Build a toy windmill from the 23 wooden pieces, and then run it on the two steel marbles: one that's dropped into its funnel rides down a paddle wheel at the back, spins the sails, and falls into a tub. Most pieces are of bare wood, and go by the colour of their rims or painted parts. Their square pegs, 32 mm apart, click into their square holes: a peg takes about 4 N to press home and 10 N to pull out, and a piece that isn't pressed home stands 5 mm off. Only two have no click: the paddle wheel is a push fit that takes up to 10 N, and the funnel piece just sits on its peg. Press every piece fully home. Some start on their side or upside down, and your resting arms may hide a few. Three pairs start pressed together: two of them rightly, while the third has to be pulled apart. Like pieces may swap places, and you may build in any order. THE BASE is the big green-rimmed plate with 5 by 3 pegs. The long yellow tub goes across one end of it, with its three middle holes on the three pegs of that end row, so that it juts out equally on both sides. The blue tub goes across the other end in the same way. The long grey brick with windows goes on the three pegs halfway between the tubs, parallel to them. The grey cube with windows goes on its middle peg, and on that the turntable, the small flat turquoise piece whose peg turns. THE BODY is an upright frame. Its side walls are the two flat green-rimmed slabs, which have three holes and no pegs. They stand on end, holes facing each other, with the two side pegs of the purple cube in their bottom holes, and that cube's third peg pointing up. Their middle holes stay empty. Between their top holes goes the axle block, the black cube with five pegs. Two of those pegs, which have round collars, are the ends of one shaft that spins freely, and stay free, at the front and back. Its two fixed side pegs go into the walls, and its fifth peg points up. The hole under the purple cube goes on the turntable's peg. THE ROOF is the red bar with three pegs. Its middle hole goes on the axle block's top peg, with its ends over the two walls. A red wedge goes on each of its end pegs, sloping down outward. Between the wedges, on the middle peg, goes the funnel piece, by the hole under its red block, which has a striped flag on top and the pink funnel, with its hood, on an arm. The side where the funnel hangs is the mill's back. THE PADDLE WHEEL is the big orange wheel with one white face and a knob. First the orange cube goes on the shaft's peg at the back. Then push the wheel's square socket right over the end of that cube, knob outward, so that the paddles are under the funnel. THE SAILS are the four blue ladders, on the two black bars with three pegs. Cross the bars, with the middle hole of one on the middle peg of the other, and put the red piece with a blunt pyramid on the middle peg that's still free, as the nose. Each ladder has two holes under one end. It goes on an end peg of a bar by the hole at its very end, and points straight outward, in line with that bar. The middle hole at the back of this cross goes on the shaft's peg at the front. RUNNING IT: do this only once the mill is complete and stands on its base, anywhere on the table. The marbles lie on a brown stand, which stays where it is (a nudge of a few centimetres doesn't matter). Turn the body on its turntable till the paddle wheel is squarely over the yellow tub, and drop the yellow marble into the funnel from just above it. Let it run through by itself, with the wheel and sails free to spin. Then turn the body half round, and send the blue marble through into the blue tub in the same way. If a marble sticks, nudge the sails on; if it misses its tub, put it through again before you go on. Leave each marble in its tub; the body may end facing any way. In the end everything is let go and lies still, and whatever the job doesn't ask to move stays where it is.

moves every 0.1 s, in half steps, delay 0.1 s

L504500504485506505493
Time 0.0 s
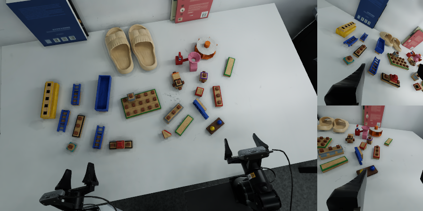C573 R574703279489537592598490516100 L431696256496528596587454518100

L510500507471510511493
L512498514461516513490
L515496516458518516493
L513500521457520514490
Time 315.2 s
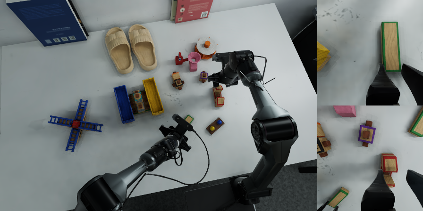C573 R566716336499600501600501505047 L523732288531588537577500437034

L499496510503500497487
L499498507501500499487
L499498504501500499487
L500480500
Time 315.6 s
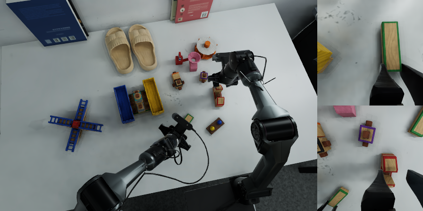C573 R566716336499600501600501505047 L523732289531587538578500437031

L500464500
L500448497
L501436496
L501452496
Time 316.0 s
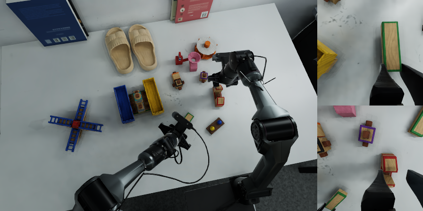C573 R566716336499600501600501505047 L523728290531587539577500437031

L500472494
L501488493
L501492493
L501490493
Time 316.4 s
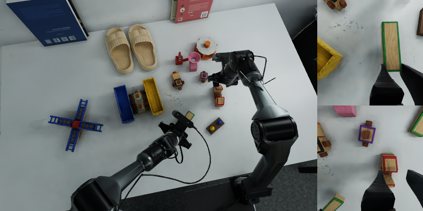C573 R566716336499600501600501505047 L523724290531586539578500437031

L501490493
L501492496
L503494497
L501496499
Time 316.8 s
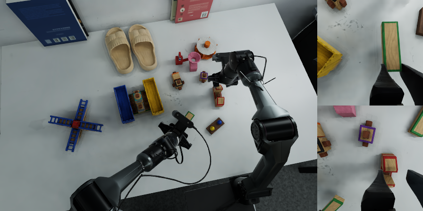C573 R566716336499600501600501505047 L522723289531587539578500437031

hold
hold
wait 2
L494492503493488493490
L489484506484474485490
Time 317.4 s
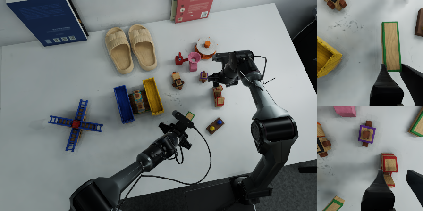C573 R566716336499600501600501505047 L523723289531587538578500437031

L486478509479466478490
L485476510477460475490
L485478508474460475490
L486480506474462475490
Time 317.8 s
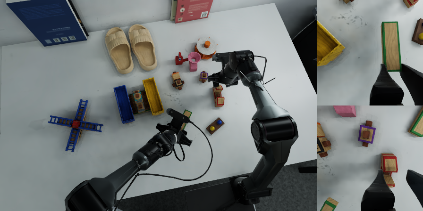C573 R566716336499600501600501505047 L522719289535587535586485452031

L487482505472462477490
L489482503472462477490
L490484502471462476490
L490484502471464476490
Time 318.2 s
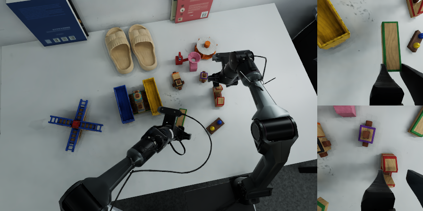C573 R566716336499600501600501505047 L521716289539587529591468474031

L492484500471464476490
L492486500469464477490
L491488497469464477490
L491488497468466478490
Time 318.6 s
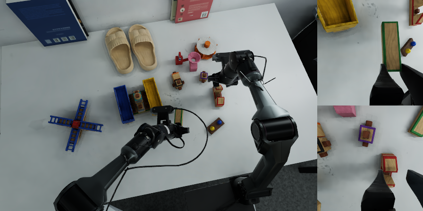C573 R566716336499600501600501505047 L520713289546585524588453498031

L493490496467466477490
L491492495467466477490
L491494495467466477490
L491496495465466479490
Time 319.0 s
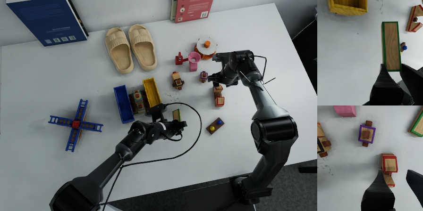C573 R566716336499600501600501505047 L520710289553582519580443522031

L491496495462468479490
L491498495462468479490
L493498493462468479490
L493498493462470479490
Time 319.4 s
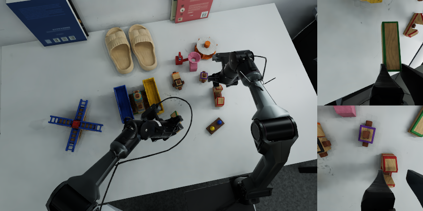C573 R566716336499600501600501505047 L520708288561578515566440546031

L493498493462470479490
L491498495462470479490
L491500497462470479490
L493502496460470479490
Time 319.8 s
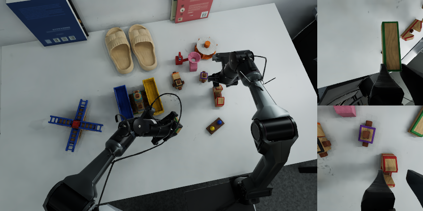C573 R566716336499600501600501505047 L520706288568573512549444566031

L493502499460470479490
L493502499460470479490
L492504500460470479490
L490506502460470479490
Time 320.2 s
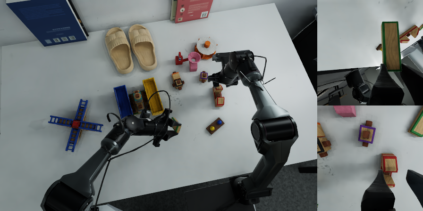C573 R566716336499600501600501505047 L519704289575566510530453583031

L490508505460472479490
L489510506460472479490
L488512508457472479490
L488516508457470479490
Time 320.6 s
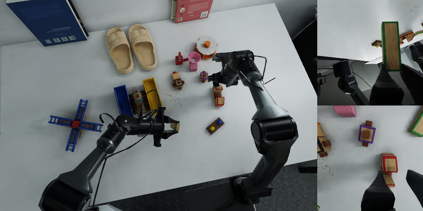C573 R566716336499600501600501505047 L518703290581558511511467594031

L489522509458472480490
L488524510461474480490
L489530509465478484490
L489534506473484488490
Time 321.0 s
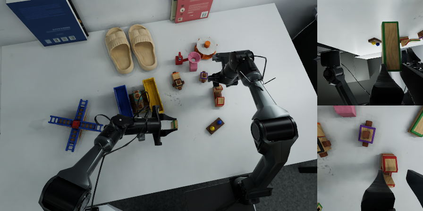C573 R566716336499600501600501505047 L517704293585551514493484599031

L490534505478488491490
L494532500484494493490
L494532497490496496490
L496532496493498499490
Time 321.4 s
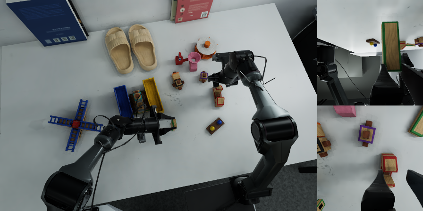C573 R566716336499600501600501505047 L516707294586548516486493599031

L494532495493500499490
L496526496493500499490
L494522495494500500490
L496518493494500500490
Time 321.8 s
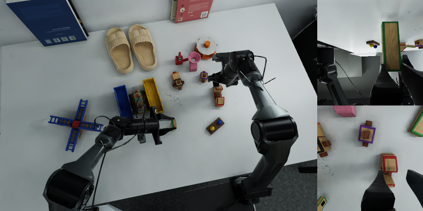C573 R566716336499600501600501505047 L516709294587548516486493599031

L496516493493500499490
L494516495493500499490
L496516496493500499490
L496514496
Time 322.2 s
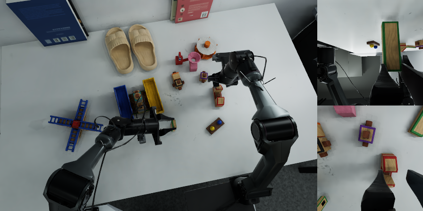C573 R566716336499600501600501505047 L516709294587548515486494599031

L497508497
L500504497
hold
hold
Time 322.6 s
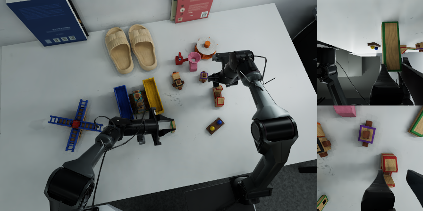C573 R566716336499600501600501505047 L515711293587548514486496599031

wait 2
L500500500500500500517
L500500500500500500517
L500500500500500500511
hold
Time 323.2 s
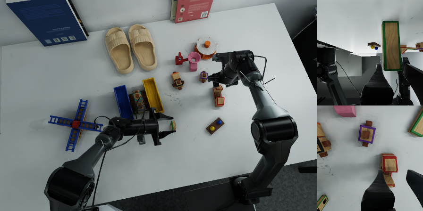C573 R566716336499600501600501505047 L516711293587548514486496599046

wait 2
L470466494
L443432488
L450438489
L473462491
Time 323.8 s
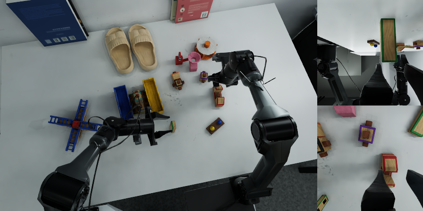C573 R566716336499600501600501505047 L510706293587547515485497599047

L491488492
L498496493
L498496493
L498496496
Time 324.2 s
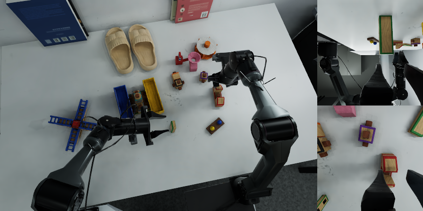C573 R566716336499600501600501505047 L508703293587547515485497599047

hold
hold
hold
hold
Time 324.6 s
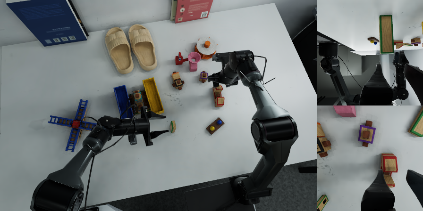C573 R566716336499600501600501505047 L508702292587547515485496599047

R476492491499508513500
R451484485499518524500
R434488468494526533500
R428496454487530537500
R429502447481532537500
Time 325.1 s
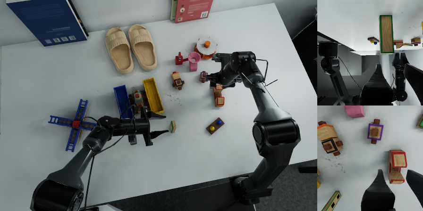C573 R560714333488599500599512495047 L508702292587547515485496599047

R430504446480532536500
R433502449479532535500
R436502448477534533500
R437498450476534532500
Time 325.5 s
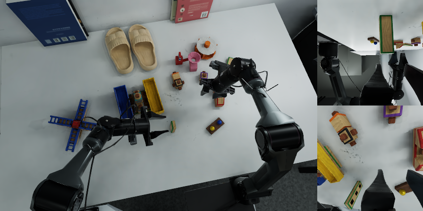C573 R549714324469595492593528476047 L508702292587547515485496599047

R439498451476534532500
R443496452476534529505
R446494455474536528505
R448492457473536526500
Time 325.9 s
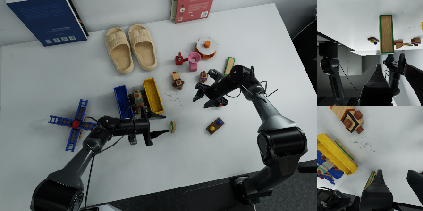C573 R541714316454588487583537458049 L508702292587547515485496599047

R450490459471536528500
R453490459470536527500
R455490461471536525500
R459492465470536524500
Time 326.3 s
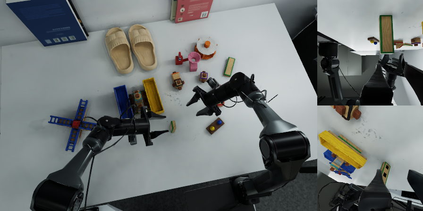C573 R533712308439577485565539435051 L508702292587547515485496599047

R462492467468536522500
R465492470467536521500
R468492470467536521500
R469494471465536520500
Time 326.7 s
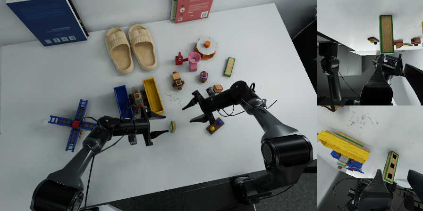C573 R527711303427567485547533418051 L508702292587547515485496599047

R472496474465534520500
R477500475464534518500
R479504478465532514500
R487504485475524509500
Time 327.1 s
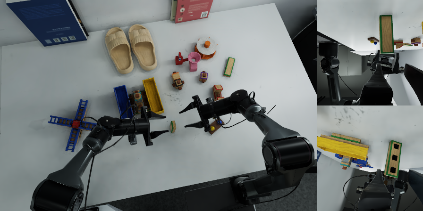C573 R523710298419557487529520406051 L508702292587547515485496599047

R491506489480518506500
R494510492482516505500
R494512489482514505500
R494514489480514504500
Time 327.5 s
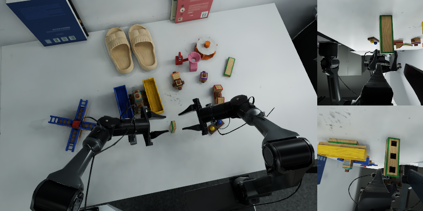C573 R522711296416554489520511403051 L508702292587547515485496599047

R495518487480512504500
R495516490483510503500
R498514493487508502500
R498512496490506502500
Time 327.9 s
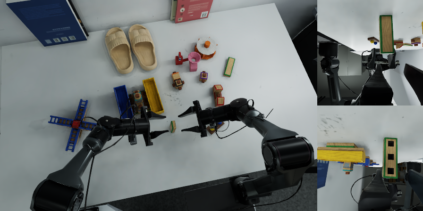C573 R521712294415551490515505401051 L508702292587547515485496599047

R500510497492504500500
R500510497492504500500
R500508497493504502500
R500506497494502500500
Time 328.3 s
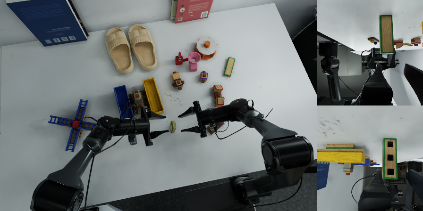C573 R521713294415551490513503401051 L508702292587547515485496599047

R499504499
hold
hold
hold
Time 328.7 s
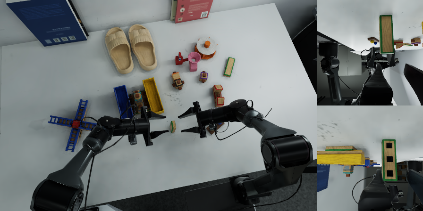C573 R521714294414551489513501401051 L508702292587547515485496599047

hold
R487516499
R473532500
R469538498
R472536498
R477530498
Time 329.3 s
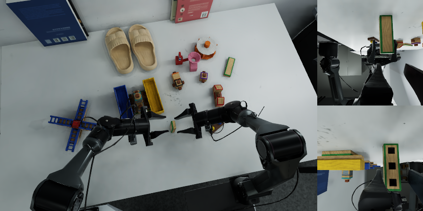C573 R518718294415551489512499401051 L508702292587547515485496599047

R480526498
R489516498
R496508499
R500502500504500501466
